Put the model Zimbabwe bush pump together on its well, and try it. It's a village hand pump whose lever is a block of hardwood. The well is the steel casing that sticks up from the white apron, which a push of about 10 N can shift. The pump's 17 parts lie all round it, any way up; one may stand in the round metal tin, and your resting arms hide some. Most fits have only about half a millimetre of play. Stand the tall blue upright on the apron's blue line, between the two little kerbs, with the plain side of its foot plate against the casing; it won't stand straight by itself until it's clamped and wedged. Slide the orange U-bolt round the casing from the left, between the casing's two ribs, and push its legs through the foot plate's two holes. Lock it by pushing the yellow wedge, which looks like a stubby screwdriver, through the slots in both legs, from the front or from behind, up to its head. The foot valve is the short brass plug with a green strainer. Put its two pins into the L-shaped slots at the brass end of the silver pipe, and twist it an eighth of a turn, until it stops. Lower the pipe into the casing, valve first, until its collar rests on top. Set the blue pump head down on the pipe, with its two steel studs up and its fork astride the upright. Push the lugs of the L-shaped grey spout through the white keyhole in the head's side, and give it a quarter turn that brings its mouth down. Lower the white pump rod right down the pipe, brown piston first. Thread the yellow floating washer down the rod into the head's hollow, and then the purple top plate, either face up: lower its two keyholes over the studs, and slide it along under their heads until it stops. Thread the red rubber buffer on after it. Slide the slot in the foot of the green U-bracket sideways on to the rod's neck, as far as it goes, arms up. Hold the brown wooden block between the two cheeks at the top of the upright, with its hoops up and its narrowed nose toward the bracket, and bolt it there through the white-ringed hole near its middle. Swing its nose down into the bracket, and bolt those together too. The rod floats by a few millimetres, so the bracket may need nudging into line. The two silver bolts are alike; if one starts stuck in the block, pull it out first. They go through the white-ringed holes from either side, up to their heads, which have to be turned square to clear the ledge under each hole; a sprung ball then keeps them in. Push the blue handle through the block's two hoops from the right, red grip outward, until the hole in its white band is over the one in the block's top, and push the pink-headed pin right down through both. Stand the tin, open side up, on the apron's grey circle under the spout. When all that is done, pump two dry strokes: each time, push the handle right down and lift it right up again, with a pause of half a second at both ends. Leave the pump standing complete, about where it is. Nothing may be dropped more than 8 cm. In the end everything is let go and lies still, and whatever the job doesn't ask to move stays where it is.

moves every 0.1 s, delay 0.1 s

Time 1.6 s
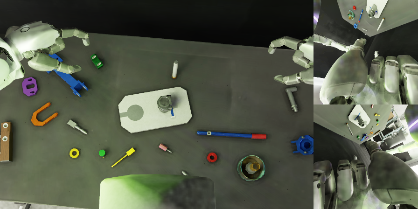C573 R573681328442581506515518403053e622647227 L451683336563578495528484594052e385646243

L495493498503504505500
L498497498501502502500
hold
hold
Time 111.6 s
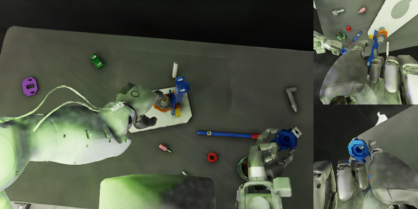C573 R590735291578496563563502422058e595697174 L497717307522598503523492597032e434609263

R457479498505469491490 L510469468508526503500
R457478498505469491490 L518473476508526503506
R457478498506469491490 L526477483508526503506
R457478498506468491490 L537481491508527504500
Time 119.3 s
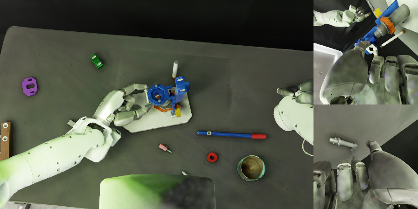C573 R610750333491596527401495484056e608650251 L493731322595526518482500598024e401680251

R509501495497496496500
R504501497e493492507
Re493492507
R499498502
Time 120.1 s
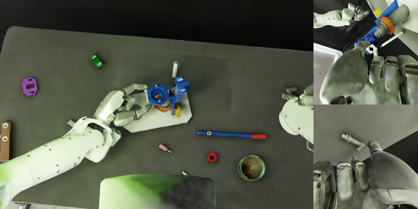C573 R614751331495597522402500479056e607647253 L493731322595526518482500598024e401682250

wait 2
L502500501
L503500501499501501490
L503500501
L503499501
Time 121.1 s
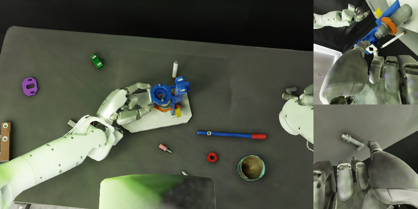C573 R613751331495597522402500478056e607647253 L496731323595527517483501598024e401683250

L503500501
L504499501
L503499501
L503500501
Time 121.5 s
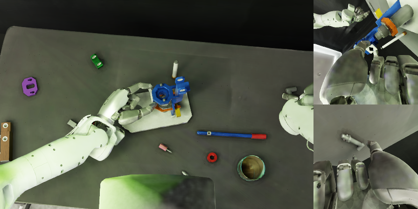C573 R613751331495597522402500478056e607647253 L497731323595527516483501598024e402684250

L504500501
L504500501
L503500501e502506497
L502499501e501506496
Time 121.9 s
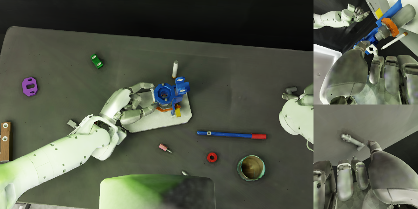C573 R613751331495597522402500478056e607647253 L498731323595527517483501598024e403685250

hold
hold
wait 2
L501502499
L501503499
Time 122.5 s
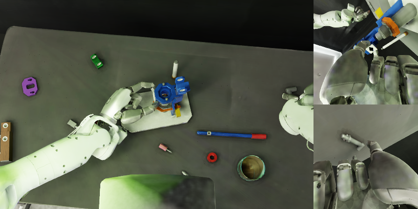C573 R613751331495597522402500478056e607647253 L499731323595527517483501598024e403686249

L501502500501500499490
L501502500
L500502500
L500502500
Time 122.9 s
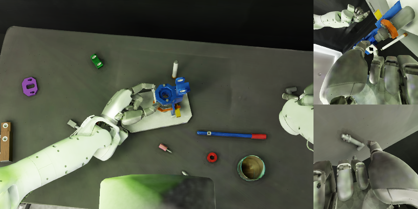C573 R613751331495597522402500478056e607647253 L499732323595526517483500598024e404687249

L500503500
L500503500
L500503500e502507495
L500503500e502507495
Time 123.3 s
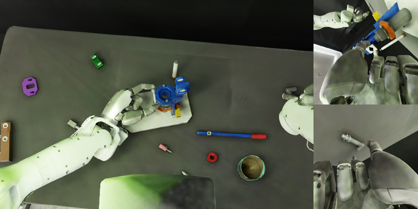C573 R613751331495597522402500478056e607647253 L499734323595526517483500598024e405688249

L500504500
L501503500
L501503500
L500503500
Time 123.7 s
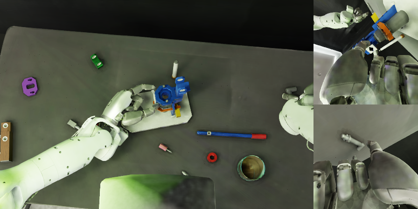C573 R613751331495597522402500478056e607647253 L499735323595526517482500598024e405690248

L500503499
hold
L500501500
L500502500
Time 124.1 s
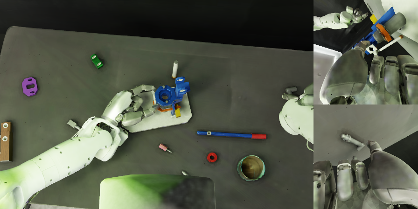C573 R613751331495597522402500478056e607647253 L499736323595526517482500598024e406690248

Le501506495
Le501505495
hold
hold
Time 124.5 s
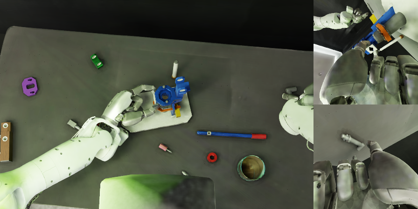C573 R613751331495597522402500478056e607647253 L499736323595526517483500598024e406692247

hold
hold
hold
L500501500499500500515
L500501500499500500515
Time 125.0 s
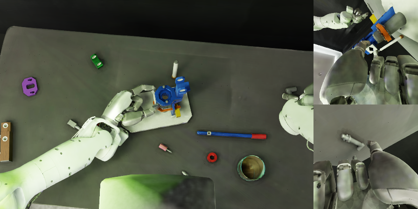C573 R613751331495597522402500478056e607647253 L499736323595526517483500598024e406691247

L500501500500500500512
hold
hold
hold
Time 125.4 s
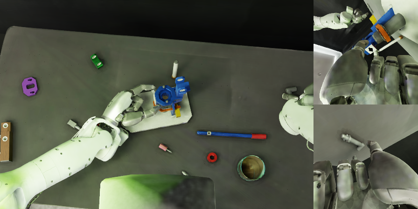C573 R613751331495597522402500478056e607647253 L499737323595526517483500598034e406691246

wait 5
R500506498501500500488 L495499499
R501511496501500500488 L490498498
R502516494500500499482 L484496496
R502519494500500499487e489505511 L479495495
R501515497500500500492e487502513 L483497497
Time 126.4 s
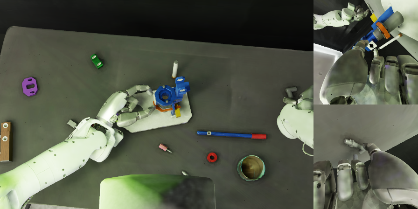C573 R614757329495597523402501479031e606649254 L494735322595526517483500598034e403690245

R499509502 L490498498
R500505501 L496499499
hold
hold
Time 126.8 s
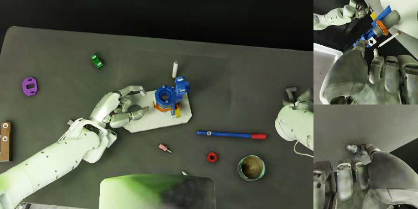C573 R614760329496597523402501478026e603651257 L490735322595526517483500598034e400688243

hold
R500501500
R500503500
R500504499
R500503499e492498507
Re492497507
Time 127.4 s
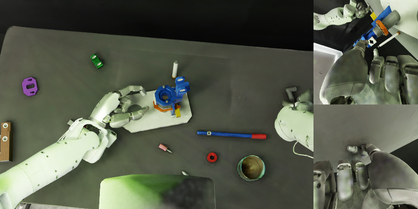C573 R614761328495597523402500479026e602651258 L490735322595526517483500598034e400688243

R499499502
hold
hold
hold
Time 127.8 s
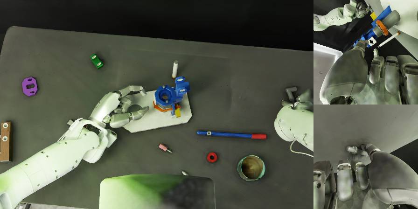C573 R614761329495597523402501478025e601650259 L490735322595526517483500598034e400688243

hold
hold
hold
R500500500500500500476
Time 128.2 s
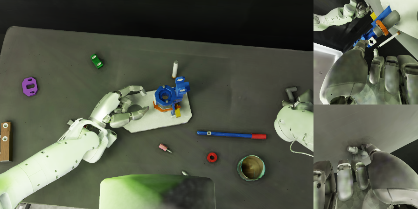C573 R614761329496597523402501478025e601650259 L490735322595526517483500598034e400688243

R500500500500500500476
R500500500500500500492
R500500500500500500492
R500500500500500500492
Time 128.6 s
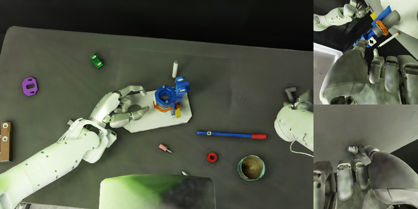C573 R614761329496597523402501478011e601650259 L490735322595526517483500598034e400688243

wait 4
R500493500
R500486500
R495483499499499501492
R490481497498497501492e496477501
R478479492497493501492e493470502
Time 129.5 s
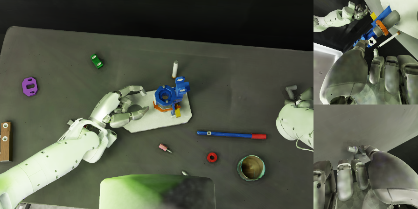C573 R612755328494597522403500477011e602644258 L490735322595526517483500598034e400688243

R466477489496489502492
R459474486495486503492
R454471484495485503492 Le500504494
R453470484495485503492e482461498 Le500505494
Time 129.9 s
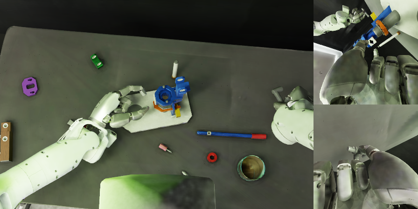C573 R596745323487598514408494460011e599631257 L490734322595526517483500598034e400689243

R453471484494485503492e478461499
R452470484494484503492
R452470483494484503492
R452470484494484503492 L495493498501500501500
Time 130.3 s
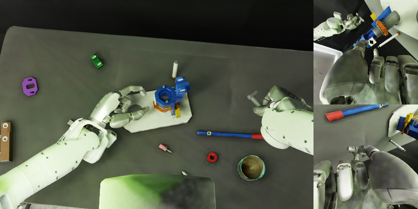C573 R575732316480598501421484441011e592616255 L490735322595526517483500598034e399689242

R453471484494485503492e478471492 L490488495501501501500
R453471483495485503492e476472492 L480474491503503502500
R452470483495484503492 L475462486506505504500
R453471483494484504492 L478457482508505505500
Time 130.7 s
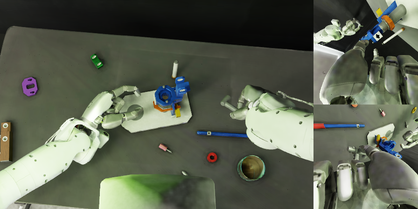C573 R553719310476596487438475426011e584604252 L484726318595527514486496599034e393684239

R453471483494485504492 L484453478508506505500e475472477
R452471483494485503492 L496456478508507505496
R452471483494485503492 L506461477508506505500
R455473484495485503492 L520464476508506505500
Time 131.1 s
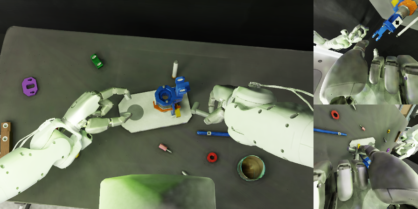C573 R532707303475593473459464416011e579598248 L480706309594532509497483599033e383673232

R458475485495486503492 L530468476508507505500
R466479488496489502492 L531476481507505504500
R472483490497491502492 L530484485505504503500
R482489493498494501492e501503503 L522490490503503501500
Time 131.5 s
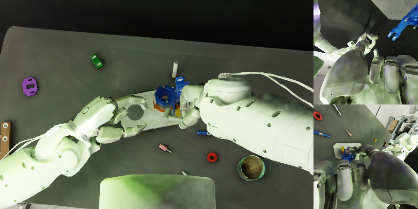C573 R515696298477590462477457413011e575595247 L492694299593537504506473596032e382669231

R490494496498496500492e504505504 L514495494502501501500
R496498498 L506498498
hold
hold
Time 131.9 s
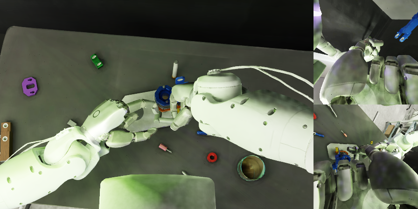C573 R511694296479589459482455413011e575596248 L497692296593537503508471595032e383671234

hold
L504500501499501500500
L508502502
L511503502498500500500
L513504502
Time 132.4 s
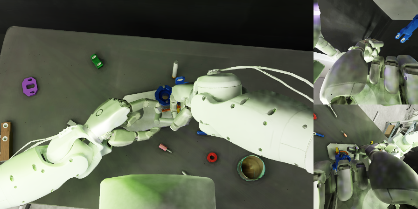C573 R511694296479589459481455413011e575596248 L500693297593537502509472596032e385672235

L511504501499500501493
L508503500500500500493
L504501500500501500474
L501500500500500500477
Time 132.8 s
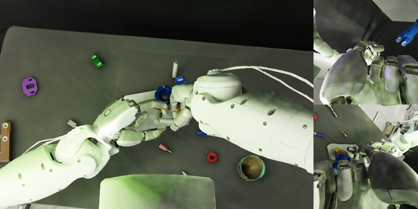C573 R511694296479589459481455413011e575596248 L504694297593538501509474596018e387674238

L500500501500500500490
L500500501500500500490
L500500500500500500490
hold
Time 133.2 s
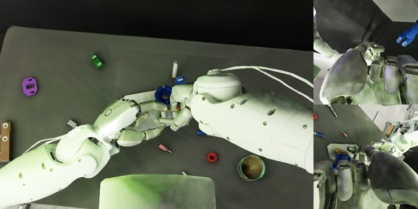C573 R511694296479589459481455413011e575596248 L504695297593538501510474596012e387674238

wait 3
R500500500500500500519
R500500500500500500519
R499500500500500500513
hold
hold
